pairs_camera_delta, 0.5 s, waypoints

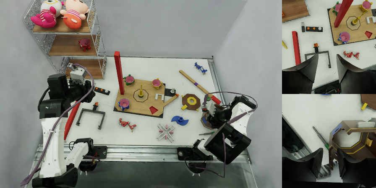R 420 169 898, -34 33 88, 45 -76 46, 34. L -256 -9 764, 30 -36 88, 95 23 -23, 46. Camera 953, 3 -51 -86

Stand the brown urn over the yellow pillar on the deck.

R: position x=-1 y=-2 z=-4 rotation rx=-0.3 ry=-0.5 rz=+0.3 grip=-34 | L: position x=+0 y=+0 z=+0 rotation rx=-0.1 ry=+0.0 rz=+0.0 grip=-1
